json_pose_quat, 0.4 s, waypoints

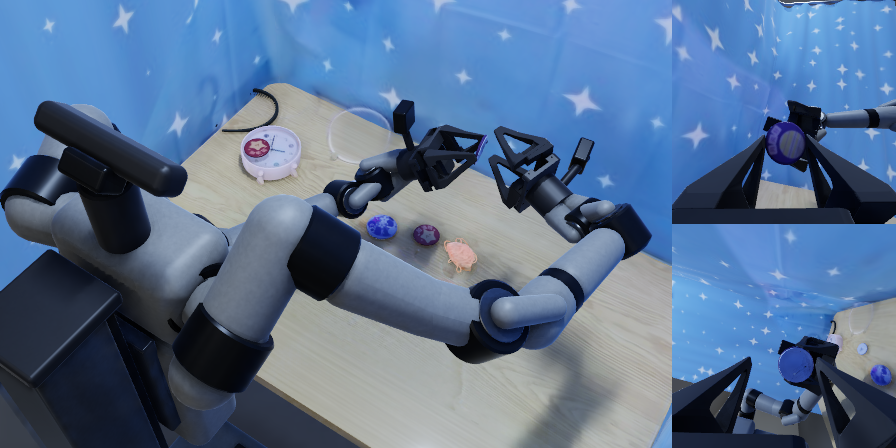R 525 -226 288, 33 94 12, 20 5 -98, 78. L 520 -189 268, 18 -79 59, -98 -13 12, 49. Camera -330 -496 1177, 52 35 -78, 56 -83 0
{"right": {"position": [0.525, -0.226, 0.288], "rotation": [0.724, -0.661, 0.054, -0.188], "gripper": 0.078}, "left": {"position": [0.520, -0.189, 0.268], "rotation": [0.606, 0.373, -0.255, 0.654], "gripper": 0.049}}

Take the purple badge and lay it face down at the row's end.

{"right": {"rotation": [0.724, -0.661, 0.054, -0.189], "gripper": 0.079}, "left": {"position": [0.522, -0.191, 0.280], "rotation": [0.610, 0.354, -0.250, 0.663], "gripper": 0.005}}
